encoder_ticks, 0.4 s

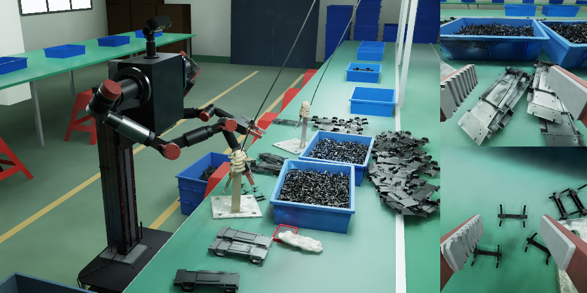R joints 140 -118 -124 -49 0 81 24, 440 62 55, 41 15 -90, 33 -94 0, 56. L joints -50 -88 106 -140 26 34 -19, 394 395 160, 93 -3 -36, -3 -100 0, 70. Camera 943 -1740 894, -32 88 -34, 94 34 0
3642,709,637,1486,2052,2964,2324,56,1481,1049,3255,450,2348,2431,1834,70

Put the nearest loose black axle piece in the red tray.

3665,691,640,1617,2046,2865,2353,56,1481,1049,3255,450,2348,2431,1834,70
